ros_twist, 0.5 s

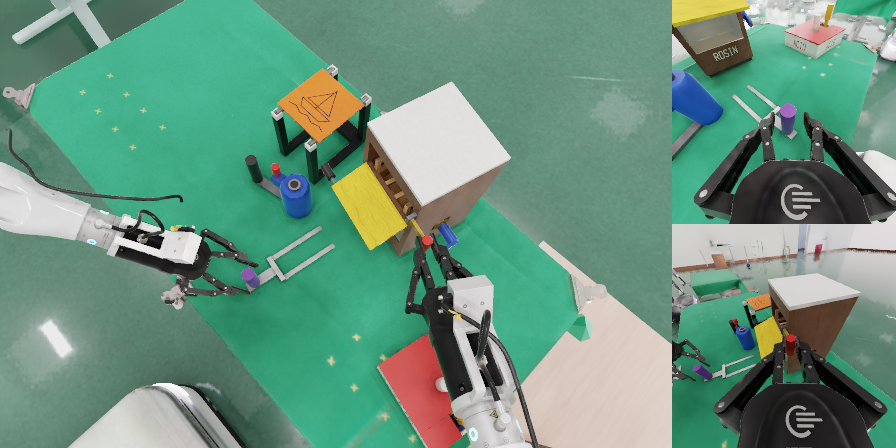R 547 -52 249, 53 77 -34, 82 -57 0, 17. L 322 152 57, 47 -71 -53, -84 -54 -2, 50. Camera 307 -105 895, 24 25 -94, 72 -69 0

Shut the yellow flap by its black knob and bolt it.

right_twist: {linear: {x: 0.000, y: 0.000, z: 0.000}, angular: {x: 0.00, y: 0.00, z: 0.00}}
right_gripper: {position: 0.000}
left_twist: {linear: {x: -0.035, y: 0.056, z: 0.048}, angular: {x: 0.08, y: -0.02, z: -0.04}}
left_gripper: {position: 0.036}
